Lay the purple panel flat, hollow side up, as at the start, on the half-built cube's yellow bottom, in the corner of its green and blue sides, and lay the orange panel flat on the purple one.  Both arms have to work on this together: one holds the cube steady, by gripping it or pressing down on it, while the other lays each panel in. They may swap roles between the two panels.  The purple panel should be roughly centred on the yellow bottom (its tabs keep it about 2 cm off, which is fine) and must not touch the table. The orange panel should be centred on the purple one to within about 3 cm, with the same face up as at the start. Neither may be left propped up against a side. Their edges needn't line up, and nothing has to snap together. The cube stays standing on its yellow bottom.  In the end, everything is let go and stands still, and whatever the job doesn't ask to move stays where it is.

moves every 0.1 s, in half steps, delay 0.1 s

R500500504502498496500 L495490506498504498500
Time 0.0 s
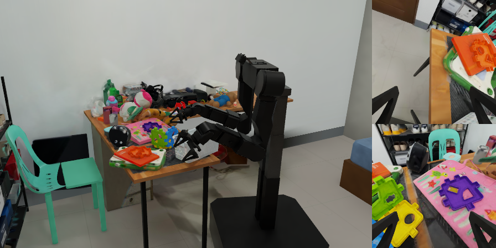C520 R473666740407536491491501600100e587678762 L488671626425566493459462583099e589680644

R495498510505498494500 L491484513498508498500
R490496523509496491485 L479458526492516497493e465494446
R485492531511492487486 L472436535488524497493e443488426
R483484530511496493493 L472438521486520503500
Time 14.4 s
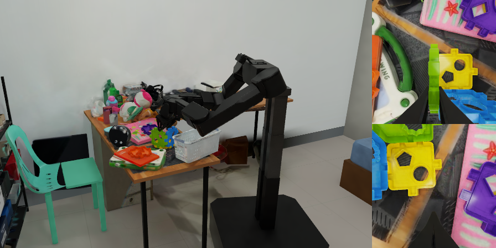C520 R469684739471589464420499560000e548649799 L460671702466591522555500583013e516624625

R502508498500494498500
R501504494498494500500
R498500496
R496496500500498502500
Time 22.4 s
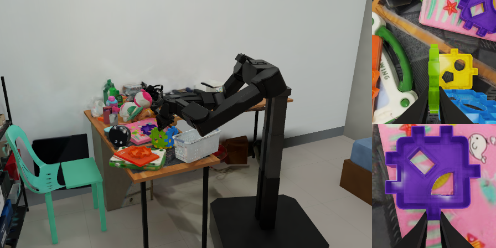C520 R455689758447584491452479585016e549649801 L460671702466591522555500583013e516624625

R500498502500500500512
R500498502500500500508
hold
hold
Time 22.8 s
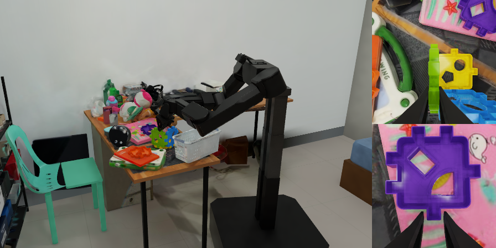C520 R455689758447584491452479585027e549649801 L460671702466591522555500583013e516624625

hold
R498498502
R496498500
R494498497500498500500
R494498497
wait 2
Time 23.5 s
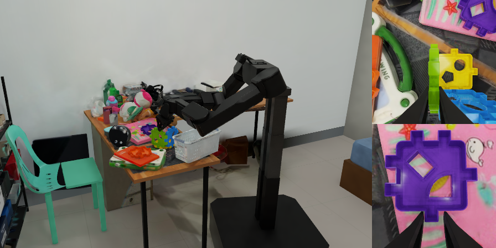C520 R454688758447584491452479585027e549648801 L460671702466591522555500583013e516624625

R500504498500498498494
R500504498500498500494
R500502498500500500492
hold
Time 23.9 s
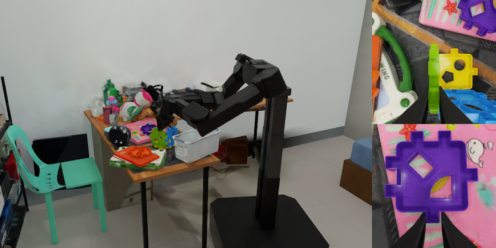C520 R454688758447584490451479584019e548648801 L460671702466591522555500583013e516624625

hold
hold
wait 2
R500500498500500500494
R500500498500500500494
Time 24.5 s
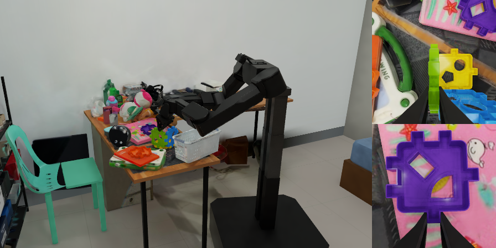C520 R454689757447584490451479584017e548648801 L460671702466591522555500583013e516624625

R500500498500498500494
R500500498500498500504
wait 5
R500488500
R502478498
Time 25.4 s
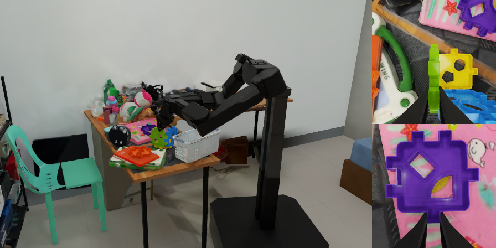C520 R454689757447584490450479584017e548648801 L460671702466591522555500583013e516624625

R512460485498490496500
R521446468495480493500
R524450462492472495500
R530466461493468493500
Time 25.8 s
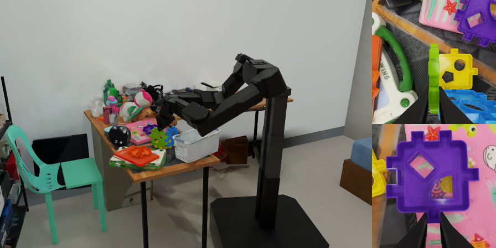C520 R458684751455587481441486579017e547647801 L460671702466591522555500583013e516624625

R538486462495468489500
R536488459495472491500
R520486478496482496500
R514496485498488498500
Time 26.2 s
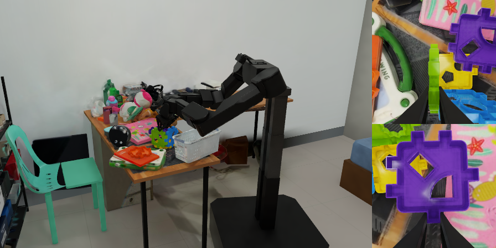C520 R466683741468589468425496566017e546645802 L460671702466591522555500583013e516624625

R511506489498490498500
R513512487498492498500
R511512491500494498500
R509514493500496498500e497492506
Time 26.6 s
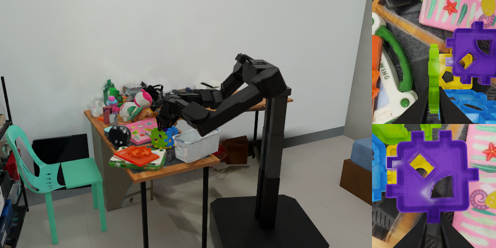C520 R469683738472589464419498559017e545645802 L460671702466591522555500583013e516624625

R506512497498498498500e497490506
R504510502
R497508512
R497512512
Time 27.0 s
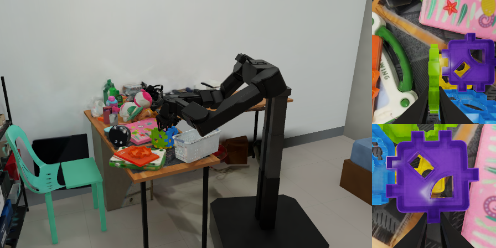C520 R470686735474589462418501557017e544644802 L460671702466591522555500583013e516624625

R501514510
R501512510
R503510508
R503510508
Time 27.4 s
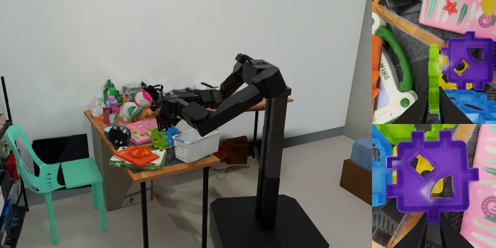C520 R470686735473588461418500557017e544644802 L460671702466591522555500583013e516624625

R503510508
R503510508
R503510508
R503506506
R502502504
R500500504
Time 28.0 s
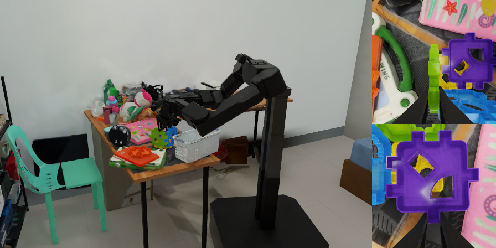C520 R470687735473589462418500557017e545645802 L460671702466591522555500583013e516624625

R500500504
R500500504
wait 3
R500504496
R503510490
R508516483
R508518477
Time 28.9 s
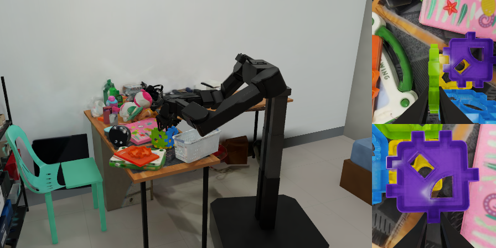C520 R470688736473589463419499558017e545645802 L460671702466591522555500583013e516624625

R509518475498498496500
R507514471
R507512471
R504512476
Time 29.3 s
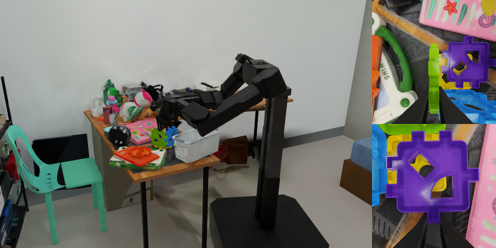C520 R471691735473589464419499558017e545646801 L460671702466591522555500583013e516624625

R504516476
R506516477
R506510479
R504506482
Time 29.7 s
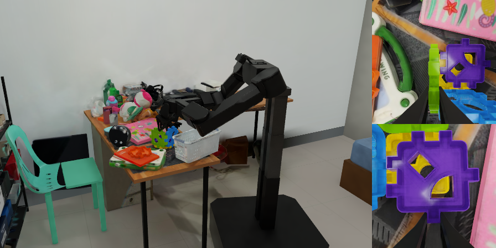C520 R471693734474589464419499558017e545647800 L460671702466591522555500583013e516624625

R502502482
R504504482
R504502482
R504502482
R503502486
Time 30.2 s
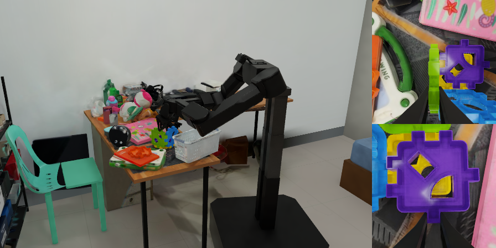C520 R472693732474589463418500558017e545647799 L460671702466591522555500583013e516624625

R501502494
hold
hold
R500500498498500500519
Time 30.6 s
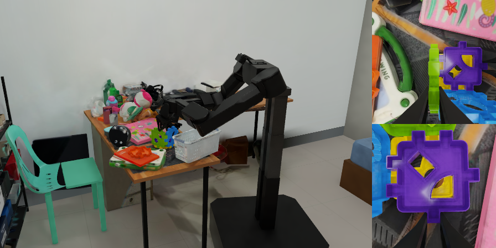C520 R472693732474589463418500558017e545648799 L460671702466591522555500583013e516624625

R500500498498500500519
R500500500498500500513
hold
hold
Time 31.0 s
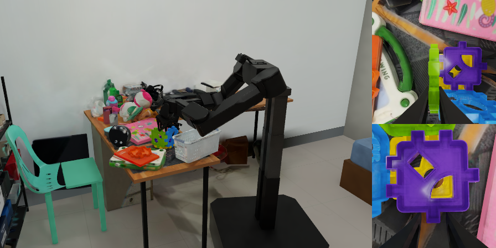C520 R472694732474589463418501558034e545648799 L460671702466591522555500583013e516624625

hold
hold
R500486502 L500500500500500500525
R498476504 L500500500500500500525
R495448508 L500488500500500500517
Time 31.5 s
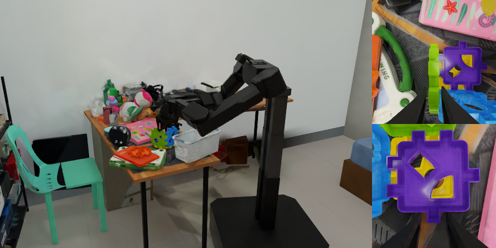C520 R472694732476589462418502558034e545647799 L461671702466591523555500583034e516624625

R491420511 L498476498
R485416511499498508500 L496472498
R476396516501500510500 L501440494
R480382516501502508500 L505406492
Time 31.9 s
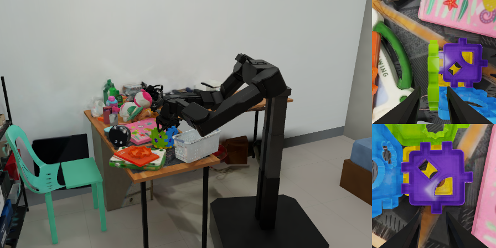C520 R473685732478590462418505558034e544645800 L462671701468592521555500584036e516623623

R475384491501504510500 L515406475503502508500
R473400471501506510500e453452503 L528428463503502508500
R480420456499504508500e450452499 L539456450e511464435
R486448442503502506500 L541468452e513464435
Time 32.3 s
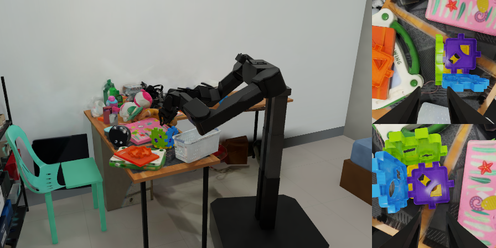C520 R468666728474589463422503562034e537640799 L468659693468592522553498585036e517618614

R484468438502506504500 L543470450499506506500
R486480418500506504500e448488455 L549478451502504504500
R494482439e458472478 L533486471
R490480455504500504500 L535490471e512472461
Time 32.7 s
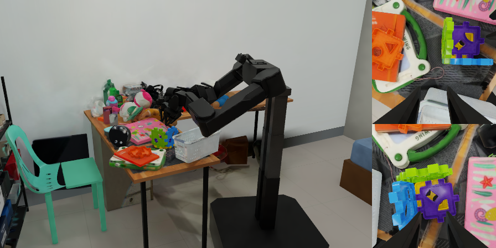C520 R466664718472590466426503568034e529638793 L474655683465591522554500584036e521614603

R485484446502508502500 L542488462e519468452
R482486422502508504500 L547482436496504504500
R492490439e459476466 L524480462
R489494453500504500505e460466474 L529482473
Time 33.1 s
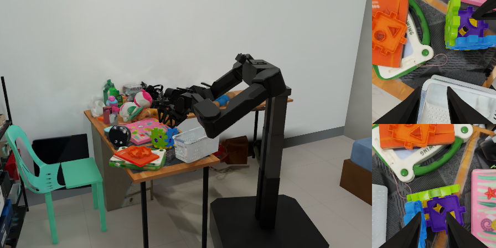C520 R464662706469589467430502571034e523637785 L481655674466592522554500584036e526612593

R476494463508510503505 L538482466e524474458
R472494441504512502500 L548482444e540468440
R492494441 L528486461
R491498447500504502500e470476461 L526482477
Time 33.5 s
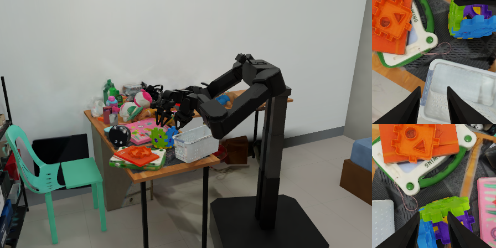C520 R461663696467589470434502576038e516634777 L489654666466592522554500584036e532609585

R476504455504512502500e466470456 L531484473
R474504441506510503500 L539484456
R479518426502510502500 L528486463e532474465
R485534432502508500500 L524490484e516478480
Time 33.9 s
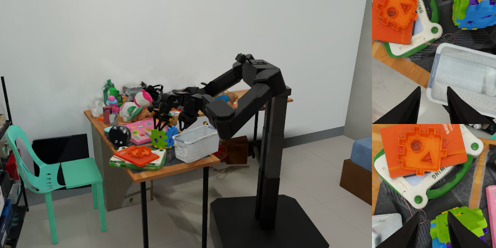C520 R458665685465590473441500580038e511632767 L494653658466591522554500584036e538606578

R481540452502510500500e486494442 L515490489
R484526476502508500500e487488469 L507488493
R485522488 L502490498
R477516488502502502500 L500490504
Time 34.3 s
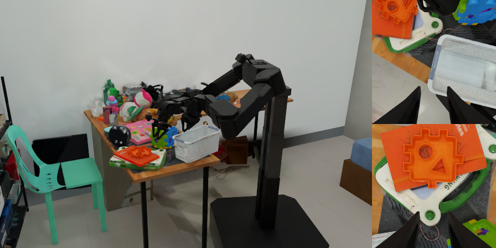C520 R455673676463590476445500584038e509633756 L497653656466591522554500584036e541605575

R481520484 L500490504
R487518485502502500500 L500490504
R489514489 L500490504e492480501
R491512493 L500494504e494482501
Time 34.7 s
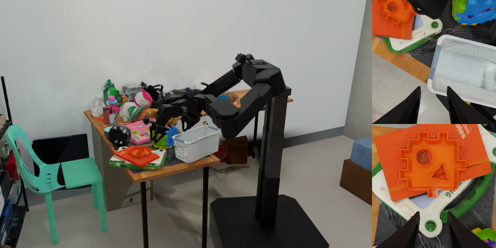C520 R453677674463590477446499584038e509634752 L497652656466591523555499584036e541604575

R494506495 L498496500
R494504495
R492506495
R492510495
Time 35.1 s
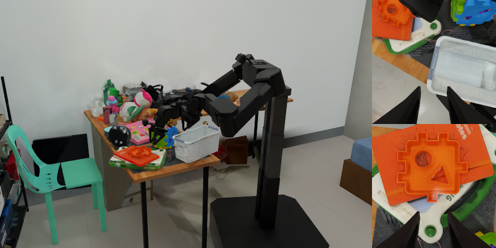C520 R452678673462590477447499585038e509634751 L497651657466591523555500583036e540602575

R492512495
R496508498
hold
hold
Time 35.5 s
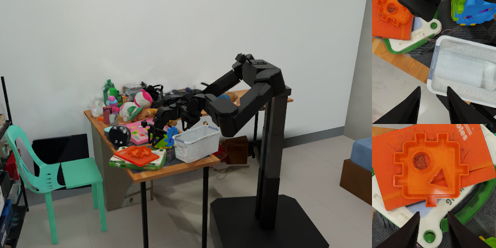C520 R450680673462590478447499585038e509634749 L497652657466591523555500583036e540602575

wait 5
R498504498
R498508496498502500500
R499516494
R499522492
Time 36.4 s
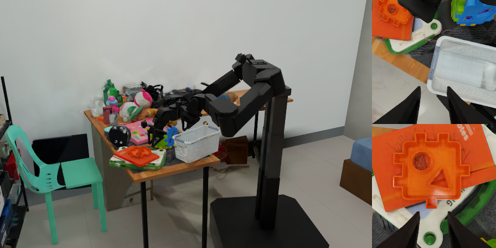C520 R450681672461589477447499585038e509634749 L497651657466591523555500583036e540602575

R499526494
R500518498
R498514498
R496514496
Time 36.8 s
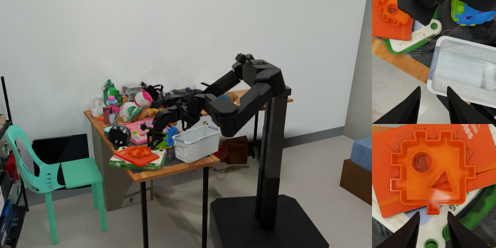C520 R449684671462589477447499585038e509635747 L497651657466591523555500583036e540602575

R496516496
R496514496
R494512495
R498508498
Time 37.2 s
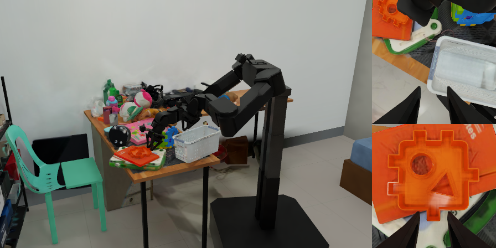C520 R448686670462590477447499585038e509635745 L497651657466591523555500583036e540602575

hold
R500500500498500502494
R500500500498500502494
R502502502500500500488
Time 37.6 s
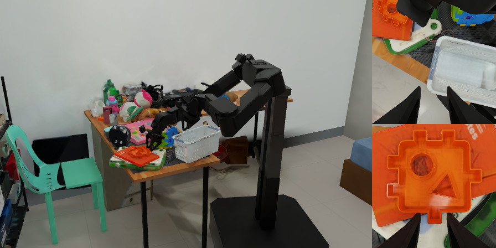C520 R448687670462589477447499585034e509635745 L497651657466591523555500583036e540602575

R502502502500500500488
R500500502500500500489
hold
hold
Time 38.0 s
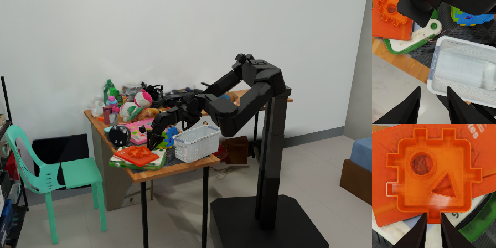C520 R448687670462589477447499585017e509635745 L497651657466591523555500583036e540602575

hold
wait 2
R500500500500500500494
R500500500500500500494
R500500500500500500494
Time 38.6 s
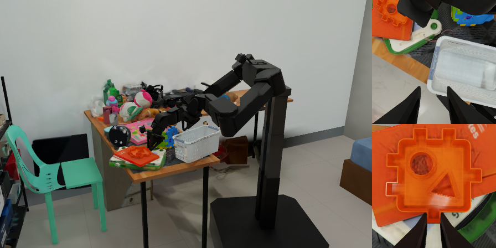C520 R448687670462589477447499585017e509635745 L497651657466591523555500583036e540602575

R500500500500500500504
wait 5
R500490500
R500478500
R501448506
R501422512498496502500
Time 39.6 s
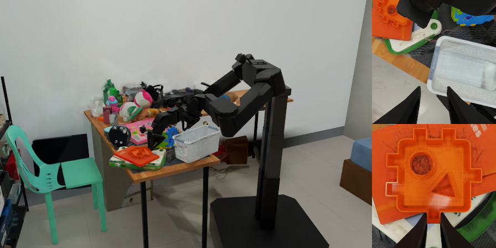C520 R450686669464590477446500584017e509635745 L497651657466591523555500583036e540602575

R490426515497496506500
R489426531495494508500
R504434545498490504500
R506432559497490506500
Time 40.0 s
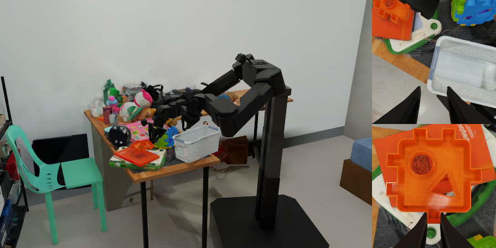C520 R452677674465591476443500582017e508632751 L497651657466591523555500583036e540602575

R496444540497494506500
R503446534497492506500
R510446545498488504500
R512442563498488504500
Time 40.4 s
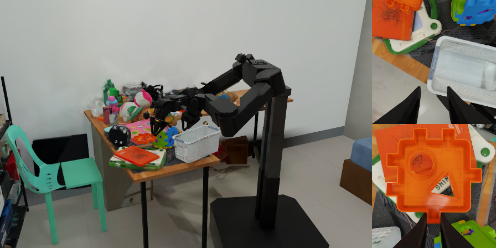C520 R454670682467591473438501579017e509630762 L497651657466591523555500583036e540602575

R496454556497496506500
R501460548497494506500 L495500506e489492507
R515464552498488504500e510466565 L489500513e482492514
R517464568498488504500e516460580 L484500519
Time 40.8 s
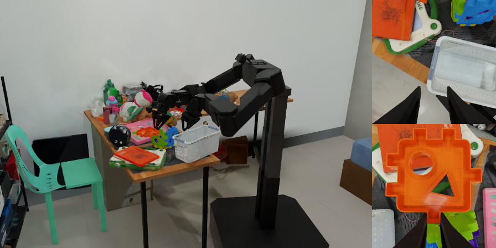C520 R457665692469590470433502575017e511628774 L497651657466591523555500584036e540602576

R500472564503494506500 L488502519
R505478551502494504500 L475506528
R517480548500488504500 L462506540
R521480566500488504500 L454506556
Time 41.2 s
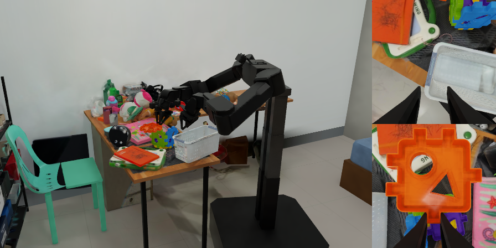C520 R460663704471590469428501570017e515623786 L494651661466591523555500583036e536601579

R508486563 L468506537
R511490555498496502500 L463508532
R521490550496488502500e531472553 L455508544
R521492572500490502500e540466564 L445506563
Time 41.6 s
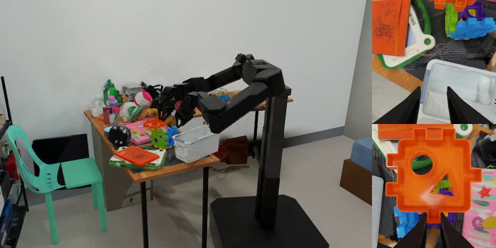C520 R463661714472590466424501565017e520620796 L488652670466591523556500583036e529603587

R509496567506496503500 L461504544
R511498551500494502500 L460506536
R520500546498488502500 L453508546
R523510571502492500500 L447506563
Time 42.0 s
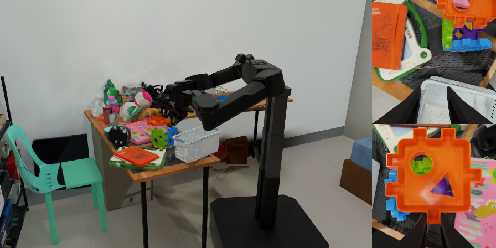C520 R467662726475590464419501558017e527616806 L479653680465591523555500583036e521603597

R512508561 L463506547
R509526535500498500500 L462508536
R508546517498494502500 L453510544
R510566523 L450508561
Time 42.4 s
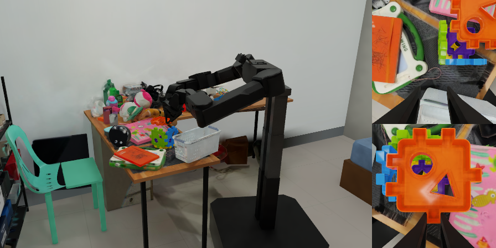C520 R470666734475589462416500555017e532614811 L472654689466591523555500583036e516604607

R503552526 L463506547
R500542518 L469518527
R493536511 L470526519
R497540508 L476532524
